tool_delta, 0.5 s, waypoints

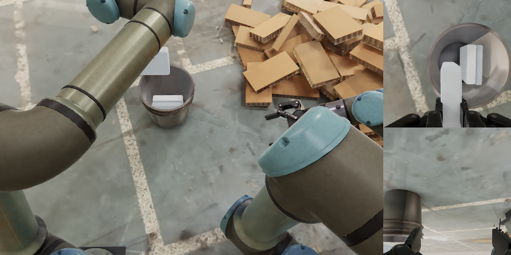R 223 815 387, -84 54 -1, 1 0 -100, 87. L -130 731 625, 0 100 -4, 1 -4 -100, 22. Camera 1017, 0 90 44, 100 0 0

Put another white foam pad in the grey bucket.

L541529515499500499478
